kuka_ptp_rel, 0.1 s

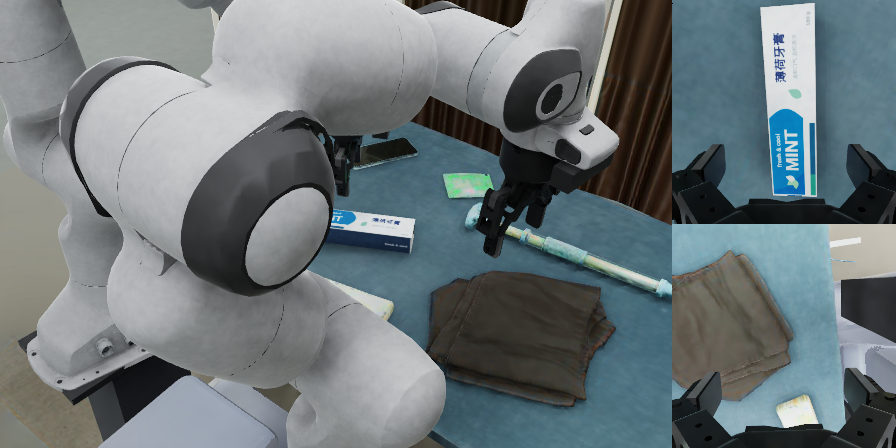R joints -1 -39 -1 -153 0 112 46, 326 -258 299, -4 2 -100, -100 5 4, 85. L joints 6 -7 -23 -151 4 150 -6, 428 131 152, 11 5 -99, -86 -50 -12, 85. Camera -364 -608 922, 55 54 -63, 70 -72 0

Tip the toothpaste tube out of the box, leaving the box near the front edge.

L: PTP_REL {A1 0.02, A2 1.16, A3 -0.04, A4 0.38, A5 1.61, A6 0.67, A7 -1.54}
